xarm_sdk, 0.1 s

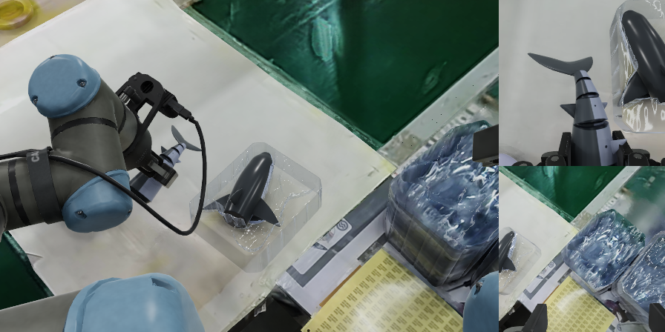R 376 -260 430, 47 0 -88, -1 -100 0, 87. L 526 185 131, 28 -20 -94, -57 -82 0, 40. Camera 23 -7 899, 56 5 -82, 9 -100 0
right.set_servo_cartesian([376.1, -259.8, 430.3, -179.9, -28.0, -0.7])
right.set_gripper_position(845)
left.set_servo_cartesian([526.5, 184.5, 131.0, 179.9, -20.1, -34.4])
left.set_gripper_position(387)

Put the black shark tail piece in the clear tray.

left.set_servo_cartesian([523.1, 114.8, 136.7, 179.8, -19.4, -33.4])
left.set_gripper_position(3)
